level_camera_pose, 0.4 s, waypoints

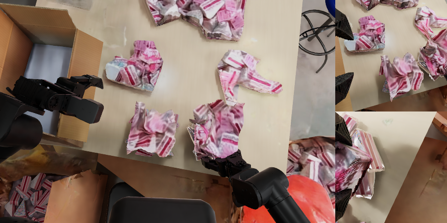R 181 1189 113, -18 91 38, -96 -7 -28, 77. L -204 883 242, 32 92 21, -36 33 -87, 60. Camera 1273, 0 98 22, 100 0 0
R545797278482591538404493472077 L449721310532592521464533413060

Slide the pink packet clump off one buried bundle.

R533796319483590540404494473076
